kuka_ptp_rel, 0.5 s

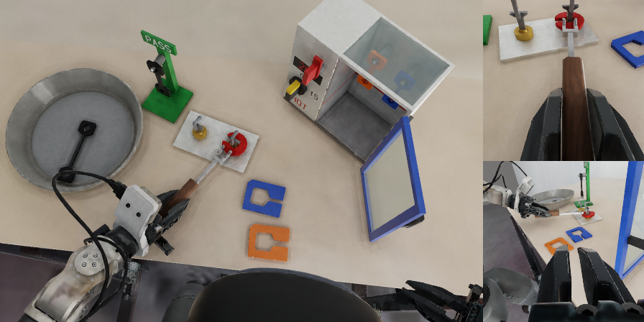R joints 40 -94 23 -10 85 -64 62, 142 -178 129, 39 91 -12, 91 -40 -12, 9. L joints 29 53 1 -35 -39 14 -10, 225 165 35, 78 -45 -43, -49 -87 1, 18. Camera 72 32 681, 34 7 -94, 19 -98 0

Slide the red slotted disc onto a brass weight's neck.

R: PTP_REL {A1 -13.62, A2 0.44, A3 -3.12, A4 7.11, A5 6.31, A6 11.74, A7 0.20}
R: GRIP(0.0)
L: GRIP(0.0)
